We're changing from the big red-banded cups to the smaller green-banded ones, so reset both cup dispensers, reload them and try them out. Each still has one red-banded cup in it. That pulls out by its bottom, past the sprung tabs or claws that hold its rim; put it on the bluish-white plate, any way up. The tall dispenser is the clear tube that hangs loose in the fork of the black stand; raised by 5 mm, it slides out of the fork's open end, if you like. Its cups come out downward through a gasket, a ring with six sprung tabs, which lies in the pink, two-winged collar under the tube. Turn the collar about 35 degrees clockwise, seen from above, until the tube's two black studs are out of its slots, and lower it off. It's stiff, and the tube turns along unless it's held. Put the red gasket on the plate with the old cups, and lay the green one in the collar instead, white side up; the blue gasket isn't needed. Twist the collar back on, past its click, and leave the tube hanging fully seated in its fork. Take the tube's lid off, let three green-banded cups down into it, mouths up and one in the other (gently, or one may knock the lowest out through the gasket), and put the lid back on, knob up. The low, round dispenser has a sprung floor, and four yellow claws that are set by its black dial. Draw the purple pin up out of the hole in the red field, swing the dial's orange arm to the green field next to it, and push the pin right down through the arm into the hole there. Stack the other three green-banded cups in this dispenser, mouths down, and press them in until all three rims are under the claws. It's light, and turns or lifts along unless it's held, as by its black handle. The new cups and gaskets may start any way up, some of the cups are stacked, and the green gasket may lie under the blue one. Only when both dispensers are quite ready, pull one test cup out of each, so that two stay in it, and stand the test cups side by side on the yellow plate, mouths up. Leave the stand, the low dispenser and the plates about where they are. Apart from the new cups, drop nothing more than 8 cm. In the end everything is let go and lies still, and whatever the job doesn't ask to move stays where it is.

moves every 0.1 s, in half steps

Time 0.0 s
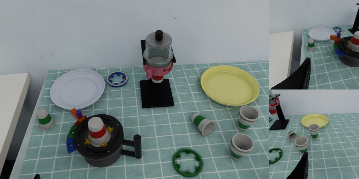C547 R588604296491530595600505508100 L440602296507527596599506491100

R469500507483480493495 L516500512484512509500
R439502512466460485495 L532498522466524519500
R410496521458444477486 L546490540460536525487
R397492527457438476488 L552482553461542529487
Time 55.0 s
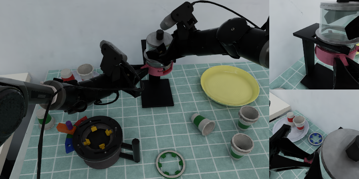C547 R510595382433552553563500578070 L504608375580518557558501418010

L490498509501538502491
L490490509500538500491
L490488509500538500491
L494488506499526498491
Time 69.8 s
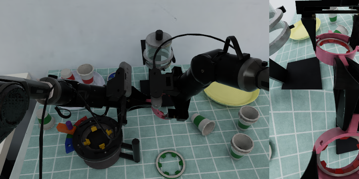C547 R517627356471591529497469595079 L508622355591539512499530405010

R500502500498500499512
R500502500498500499506 L496500501
L492500507
L492500507
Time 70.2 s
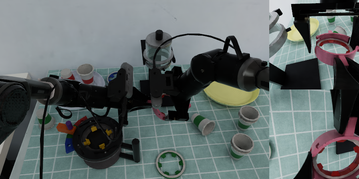C547 R517627356471591529497469595087 L509622354591540510497531405010

L492500507
L494500506
L494500506
R505490494501500502500 L495500504
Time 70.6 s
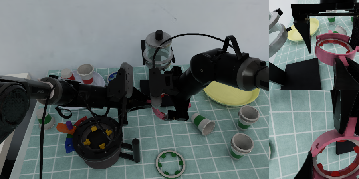C547 R517627356471591529497469595087 L509622354591540510498531405010

R505482490 L497500503
R509474487502500501500
R510466484505500503500
R510462486505500503500 L497504503
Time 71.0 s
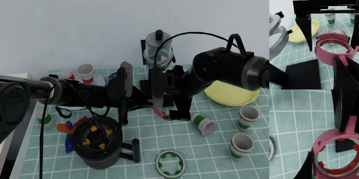C547 R518624355470591529497468595087 L509621354592539510498530405010

R510460486506500505500 L497508503
R511460488506500505500 L497508503
R510462486506500505500 L497508503
R505470490 L497508503
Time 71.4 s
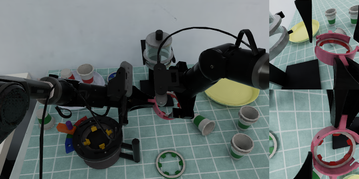C547 R519620353469590531497466594087 L509621354592539510498530405010

R505480494 L497506503
R503486495 L498506501
R503490495 L498506501
R503488495 L498504501
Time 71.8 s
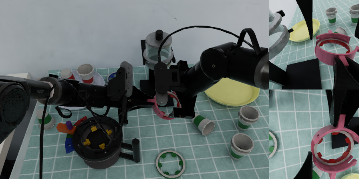C547 R519619353469590532497466594087 L509622355591539511498530405010

R503488495
R501490498
R500494500
hold
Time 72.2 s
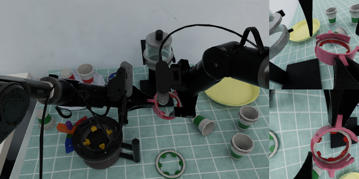C547 R519618353468589532498465594087 L509622355591539511498530405010

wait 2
R499512502498502499500
R497522505
R496532507495502497500
R493540511494502495500
R491540513493502496500
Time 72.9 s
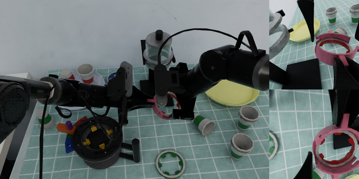C547 R519622353469590531498467594087 L509622355591539511498530405010

R491534513495502497500
R493528511
R494524508
R494516508
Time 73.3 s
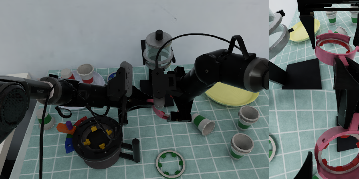C547 R518626354470591529497469595087 L509622355591539511498530405010

R494508508
R496504507
R496504507
R495506506
R495506506498502499482
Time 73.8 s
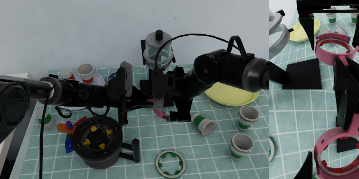C547 R518626355470591529498469595083 L509622355591539511498530405010

R497504505498502499482
R501504502499502498491
R501502498499500498494
R501502498499500498494
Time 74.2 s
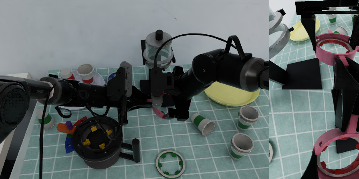C547 R517626356470591529499469595076 L509622355591539511499530405010

R504502499499500498494
R504502499499500498504
hold
hold
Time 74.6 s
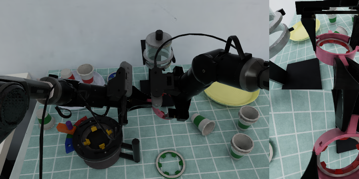C547 R517626356470591529499469595076 L509622355591539511499530405010

hold
R503492495
R506482492502500501500
R507472489
R509464489503500503500
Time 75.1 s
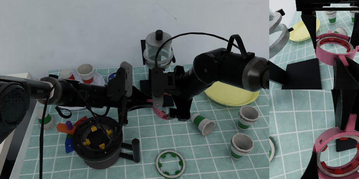C547 R518624355471591530499469595076 L509622355591539511498530405010

R509464489503500503500
R509464487503500503500
R507474489
R505484494
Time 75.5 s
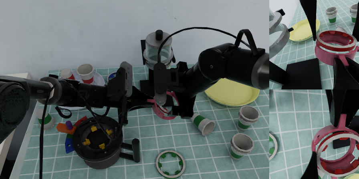C547 R519620354470590531499467594076 L509622355591539511499530405010

R503490495
R503494495
R503494495
R503492497
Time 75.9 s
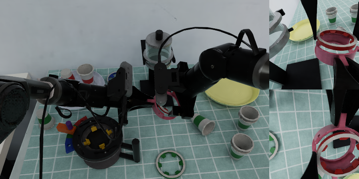C547 R519620353470590531499467594076 L509622355591539511499530405010

R501492498
R500496500
hold
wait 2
R491494444496488493500
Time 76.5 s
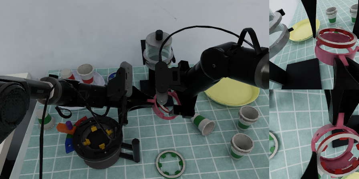C547 R520619353470590531499467594076 L509622355591539511499530405010

R484490388491476484500
R473496345487466477500
R467506330485460473500
R464532333484460474500
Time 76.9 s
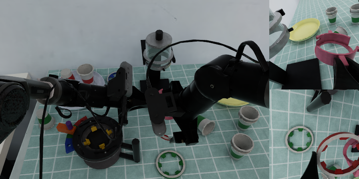C547 R516618328475595519478476594076 L509622355591539511499530405010

R461550340479460473500
R457572352479462473500
R453586362479464473500
R457598381482468474500
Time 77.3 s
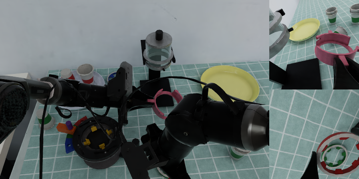C547 R508628304486599504454490588076 L509622355591539511499530405010

R463602399482472476500
R479586437489482485500
R490568467495490491500
R492546488
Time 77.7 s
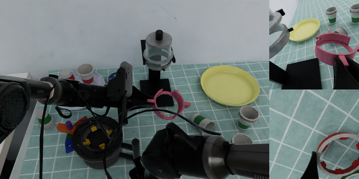C547 R506640294495600497445500584076 L509622355591539511499530405010

R493534496
R496524499500500500514
R498518499500500500512
R497514497498500501507
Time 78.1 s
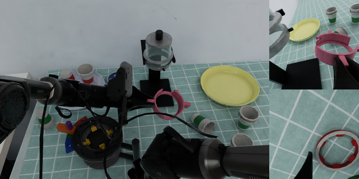C547 R505642294495600497445499584087 L509622355591539511499530405010

R497512497
R497512497
R499512496
R499510498
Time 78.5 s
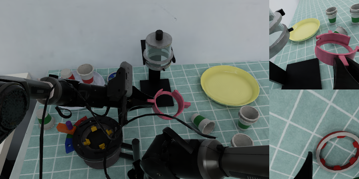C547 R505643293495600497445500584087 L509622355591539511499530405010

R499506498
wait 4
R501488504500502500500
R504478505500506500500
R515464527500524506500
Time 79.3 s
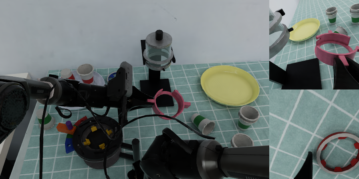C547 R505643294494600497446500584087 L509622355591539511499530405010

R523452549500542515500
R538458576501568523500
R549470592500584527500
R550480602501590531500
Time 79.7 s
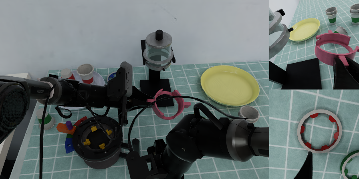C547 R511639303485599499473497596087 L509622355591539511499530405010

R548480602501592531500
R535482581501572525500
R525482561502554520500
R512484534502528512500
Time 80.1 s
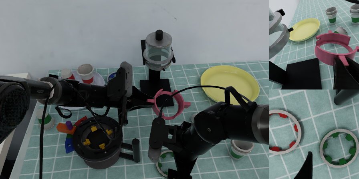C547 R518638318474596509520496598087 L509622355591539511499530405010

R503484516502514508500
R498486507504506505500
R497486505
R497486505
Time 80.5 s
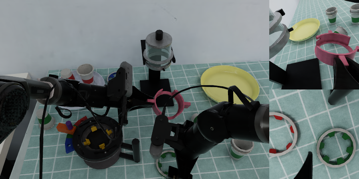C547 R519638319473596510522496597087 L509622355591539511499530405010

R497486505
R497490505
R499494502
R499496502
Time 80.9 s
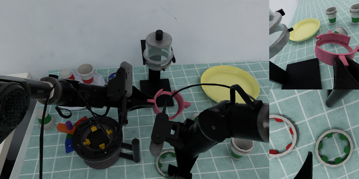C547 R518637319472595511523495597087 L509622355591539511499530405010

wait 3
R497518503497500497500
R495536506494500494500
R495546506491500492500
R497548503491498492500
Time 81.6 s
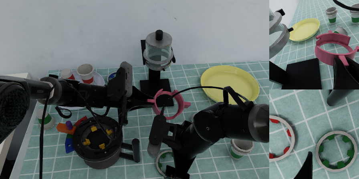C547 R518641320474596509524497597087 L509622355591539511499530405010

R500540500493498492500
R500532500494498494500
R499520502496498495500
R500514500
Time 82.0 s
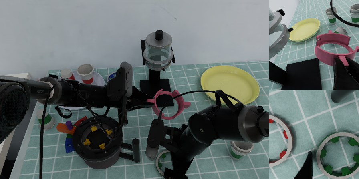C547 R518645320476597507524499597087 L509622355591539511499530405010

R500510500
R502508499
R502508499
R502508499498500499482
R502506499498500499482
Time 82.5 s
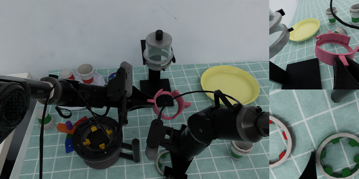C547 R518645320476597507524499597078 L509622355591539511499530405010

R501504498498498499491
R501504498498498499494
R501504498499500498494
R501504498499500498494
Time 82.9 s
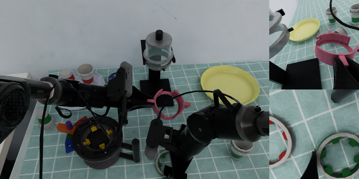C547 R517645320477597506524499597076 L509622355591539511499530405010

R501504498499500498504
R502504499
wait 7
R502490501
R503480503500498500500
R510422512511494507500
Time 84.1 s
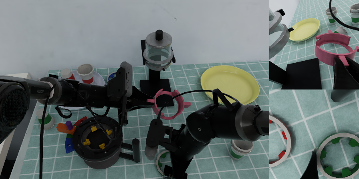C547 R518644320478597506523500597076 L509622355591539511498530405010

R517364520519490513500
R522324544531486518500
R524312559537484520500
R517348591541482510500
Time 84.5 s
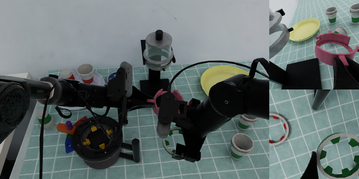C547 R522622327470594516518489598076 L509622355591539511498530405010

R514382613541482504500
R504452629535480491500
R497510633528478481500
R494524596518482484500
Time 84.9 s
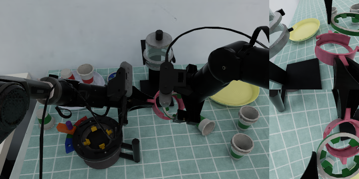C547 R522617347473592528506473596076 L509622355591539511498530405010

R497508557514486490500
R495494531510492497500
R492490521507496502500
R490494516
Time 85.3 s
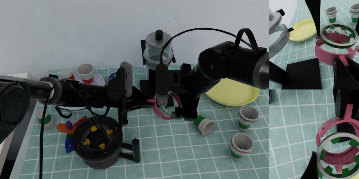C547 R522621351476593528501471596076 L509622355591539511498530405010

R491494513503498503500
R491490513
R491484513506498505500
R493480511506498505500
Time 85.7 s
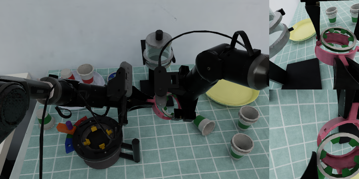C547 R522623352476593527501472596076 L509622355591539511499530405010

R493480511506498505500
R495480510506498505500
R494480508506500505500
R494480508506500505500
R494480508506500505500
R494482508506498505500
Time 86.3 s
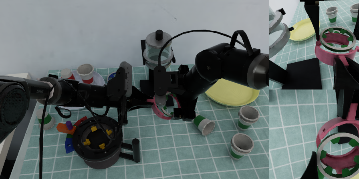C547 R521623353476593528500472596076 L509622355591539511499530405010

R495484506
R495484506
R498486507
R497486505
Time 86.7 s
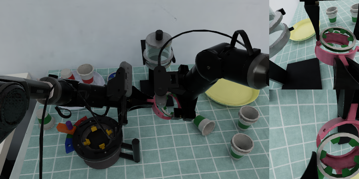C547 R521623353476593528500472596076 L509622355591539511499530405010

R497488505
R497490505
hold
R501506496
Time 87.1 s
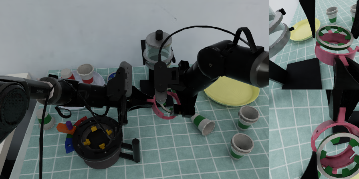C547 R521620354474592531501469595076 L509622355591539511499530405010

R500506494
R501506496
R503506495
R503506495
R501506496
R501506496
R501504498
R501504498
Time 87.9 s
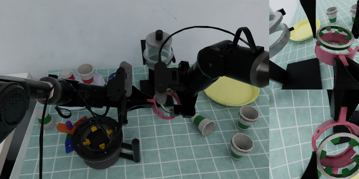C547 R521620354474592530500469595076 L509622355591539511499530405010

R501504498
R498504501
R498504501
R494502500
R490502501
R486502502500498500500
R484500501
R481500500502496499500
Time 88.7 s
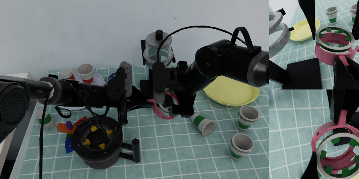C547 R520620354474592530500469595076 L509622355591539511499530405010

R480500498
R485500498
R492500500
R494502502
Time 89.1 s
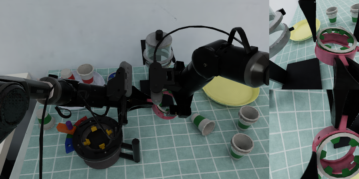C547 R518620354474592529499469595076 L509622355591539511499530405010

R494502502
R494502502
R494502502
R494500502
R496500499
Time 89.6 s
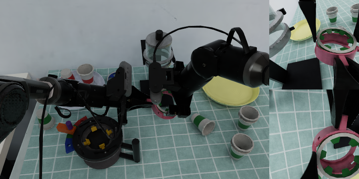C547 R518621354474592529499469595076 L508622355591539512499530405010

hold
hold
hold
R498504501
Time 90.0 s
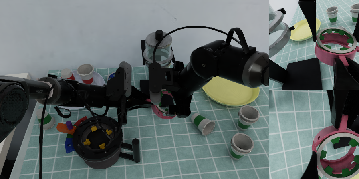C547 R518621354474592530499469595076 L508622355591539512499530405010

R497508503
R497510503
R497512505
R497512505500500500500
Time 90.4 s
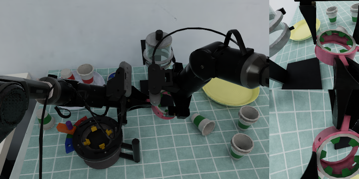C547 R518622354474592529499469595076 L508622355591539511499530405010

R498514507
R500514506498500499500
R502512506
R503506503
